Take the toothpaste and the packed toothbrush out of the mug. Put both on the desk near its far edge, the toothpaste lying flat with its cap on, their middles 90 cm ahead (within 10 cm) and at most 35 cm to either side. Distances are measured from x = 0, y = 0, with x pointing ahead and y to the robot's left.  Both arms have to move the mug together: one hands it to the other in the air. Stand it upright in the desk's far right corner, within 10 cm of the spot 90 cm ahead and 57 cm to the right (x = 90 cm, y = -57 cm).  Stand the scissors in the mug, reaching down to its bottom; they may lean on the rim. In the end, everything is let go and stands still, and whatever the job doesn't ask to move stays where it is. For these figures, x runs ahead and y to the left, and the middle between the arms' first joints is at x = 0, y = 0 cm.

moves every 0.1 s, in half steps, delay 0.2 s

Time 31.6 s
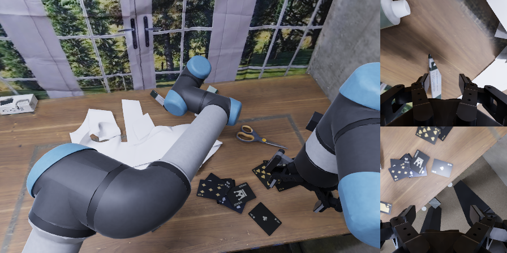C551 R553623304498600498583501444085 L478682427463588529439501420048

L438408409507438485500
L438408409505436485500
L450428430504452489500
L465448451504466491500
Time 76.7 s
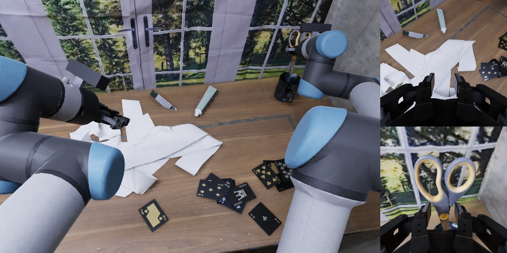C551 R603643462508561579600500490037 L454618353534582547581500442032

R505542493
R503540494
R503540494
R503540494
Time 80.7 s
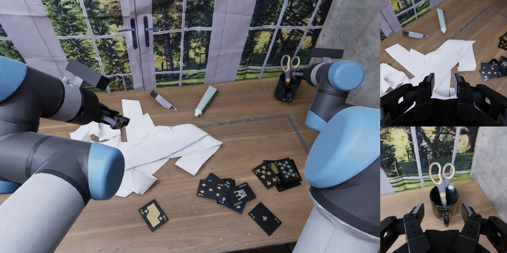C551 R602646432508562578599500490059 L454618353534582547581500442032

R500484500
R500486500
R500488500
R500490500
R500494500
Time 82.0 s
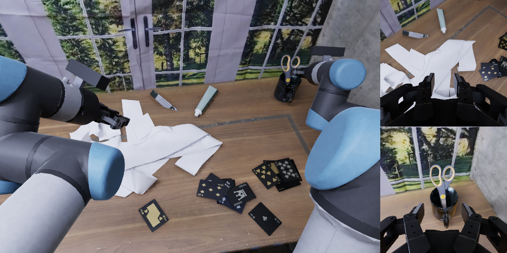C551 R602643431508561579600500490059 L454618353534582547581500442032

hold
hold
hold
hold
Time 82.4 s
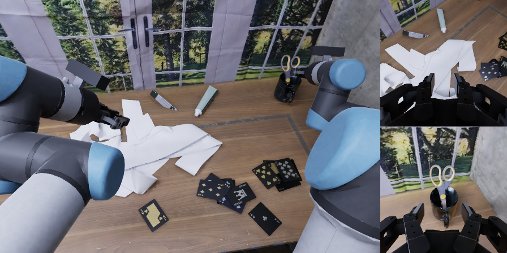C551 R602643431508561579600500490059 L454618353534582547581500442032

hold
hold
hold
hold
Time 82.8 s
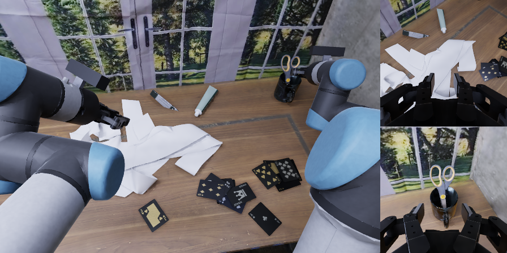C551 R602643431508561579600500490059 L454618353534582547581500442032

done
